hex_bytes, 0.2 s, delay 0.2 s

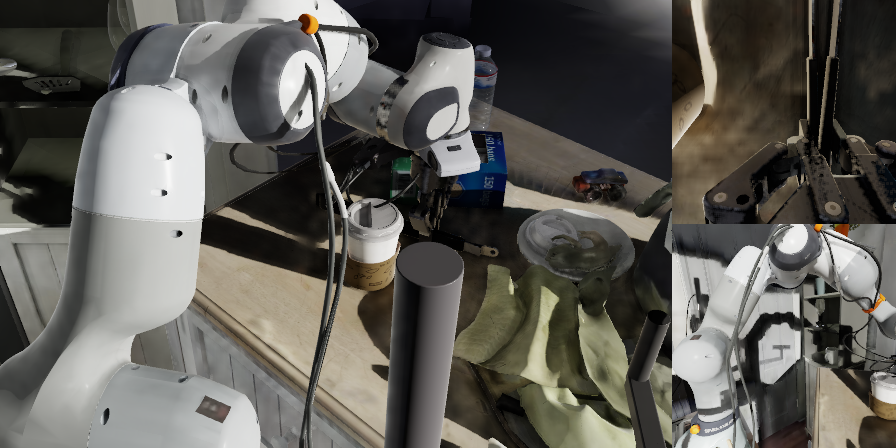R 151 823 990, -1 100 -1, 46 2 89, 21. Camera 836, 0 63 78, 100 0 0

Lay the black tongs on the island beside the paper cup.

7FF8057FF800800800FF9
